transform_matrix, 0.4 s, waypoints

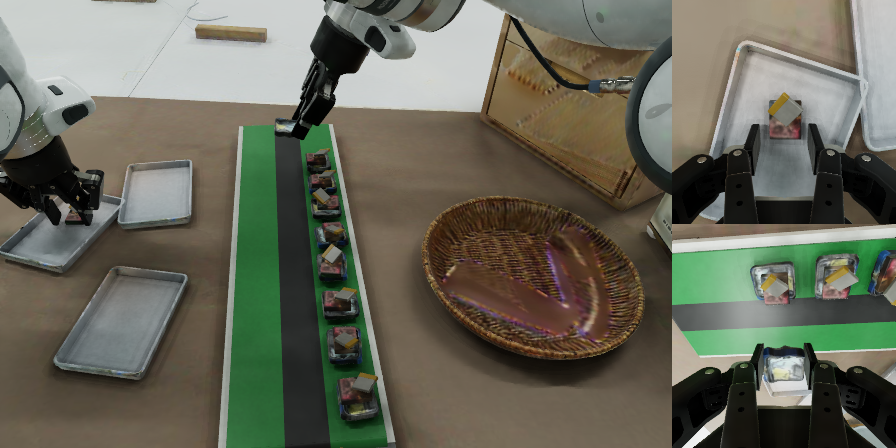R 700 19 111, -1 42 -91, -100 -4 0, 36. L 581 346 19, 24 2 -97, 2 -100 -2, 42. Camera 6 -17 516, 75 -3 -66, -1 -100 3
right matrix: 0.034 -0.999 -0.014 0.700 -0.908 -0.037 0.418 0.019 -0.419 -0.002 -0.908 0.111; gripper: 0.036
left matrix: 0.971 0.024 0.239 0.581 0.019 -1.000 0.025 0.346 0.239 -0.019 -0.971 0.019; gripper: 0.042

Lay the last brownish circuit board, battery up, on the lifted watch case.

right matrix: 0.033 -0.999 -0.014 0.700 -0.908 -0.036 0.418 0.020 -0.418 -0.001 -0.908 0.111; gripper: 0.000
left matrix: 0.971 0.025 0.240 0.581 0.024 -1.000 0.005 0.344 0.240 0.001 -0.971 0.018
